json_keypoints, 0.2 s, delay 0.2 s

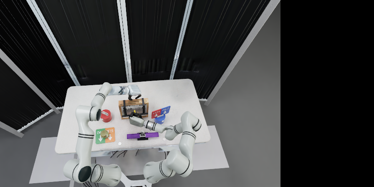R 422 -24 152, 83 4 -56, -5 100 -1, 9, tips -14 100 103, -31 111 131, -29 87 77, -41 86 60, -60 81 54. L 506 -23 217, -33 3 -94, 37 -92 -16, 25, tips 16 95 111, 42 116 138, 36 84 80, 49 85 63, 64 81 53. Camera -121 -46 1233, 55 -2 -83, -6 -100 -1
{"right": {"points": [322.6, -28.0, 219.8, 422.4, -38.1, 152.3, 421.0, -9.3, 152.1], "thumb": [-13.5, 100.1, 102.6], "index": [-31.3, 111.2, 130.6], "middle": [-28.6, 86.8, 77.4], "ring": [-40.9, 85.9, 60.0], "little": [-59.8, 80.7, 54.4]}, "left": {"points": [544.8, -27.3, 330.2, 513.7, -43.7, 213.3, 497.3, -2.7, 220.5], "thumb": [16.4, 94.6, 110.6], "index": [41.5, 115.6, 137.6], "middle": [35.5, 84.2, 80.4], "ring": [48.5, 85.3, 63.3], "little": [64.3, 81.2, 53.4]}}

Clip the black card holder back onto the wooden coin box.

{"right": {"points": [336.6, -27.3, 220.4, 436.0, -33.2, 152.7, 435.0, -13.2, 152.4], "thumb": [-13.7, 99.9, 103.0], "little": [-59.9, 80.7, 54.5]}, "left": {"points": [536.6, -26.4, 315.0, 503.3, -42.2, 198.1, 485.6, 3.6, 207.7], "thumb": [16.3, 94.7, 110.5], "index": [41.5, 115.2, 137.4], "little": [64.2, 81.2, 53.3]}}
